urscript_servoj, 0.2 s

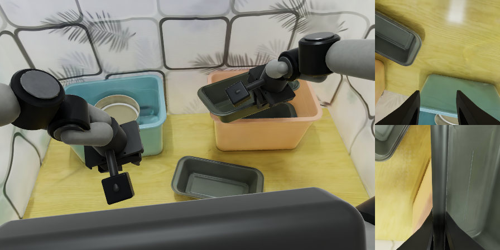R joints -90 63 -92 -102 7 10 -51, 445 -226 269, 23 8 -97, 92 30 25, 8. L joints -117 58 -111 -121 -16 -26 -43, 290 93 296, 15 -14 -98, -14 98 -16, 34. Camera -48 -10 790, 65 -4 -76, -10 -99 -3
servoj([-1.5702, 1.0914, -1.6036, -1.7824, 0.1220, 0.1753, -0.8852]) # right
rq_move(231) # right
servoj([-2.0416, 1.0120, -1.9378, -2.1127, -0.2721, -0.4558, -0.7437]) # left
rq_move(159) # left

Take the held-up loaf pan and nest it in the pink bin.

servoj([-1.5390, 1.0276, -1.5547, -1.6964, 0.1761, 0.2779, -0.9132]) # right
rq_move(255) # right
rq_move(154) # left
